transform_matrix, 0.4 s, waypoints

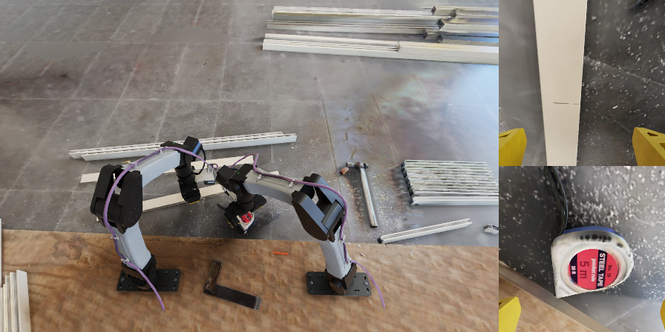R 223 -6 55, -3 0 -100, 64 -77 -2, 92. L 316 205 62, 0 0 -100, -94 -34 0, 70. Camera -156 -41 910, 57 3 -82, 2 -100 -2
right matrix: 0.768 0.640 -0.029 0.223 0.640 -0.768 0.004 -0.006 -0.019 -0.022 -1.000 0.055; gripper: 0.092
left matrix: 0.338 -0.941 -0.002 0.316 -0.941 -0.338 -0.004 0.205 0.003 0.004 -1.000 0.062; gripper: 0.070

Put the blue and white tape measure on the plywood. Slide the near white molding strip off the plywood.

right matrix: 0.783 0.621 -0.015 0.236 0.621 -0.783 -0.004 -0.007 -0.014 -0.007 -1.000 0.054
left matrix: 0.270 -0.963 -0.009 0.332 -0.963 -0.270 0.000 0.214 -0.003 0.009 -1.000 0.055
